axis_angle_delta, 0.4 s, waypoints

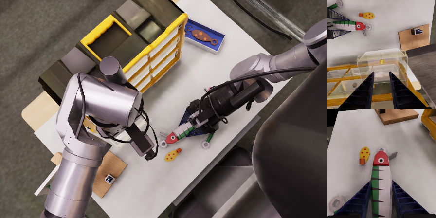R 215 -57 17, 14 78 -60, 98 -18 0, 43. L 331 76 233, -7 1 -100, 10 99 0, 33. Camera 178 82 1016, 14 -14 -98, -71 -71 0

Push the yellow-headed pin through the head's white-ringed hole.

right position: -0.1 -0.6 0.7; rotation: -0.96 0.04 0.26 0.1; gripper: 5.5
left position: 0.3 -0.1 -5.2; rotation: -0.34 -0.14 -0.93 0.1; gripper: 1.9
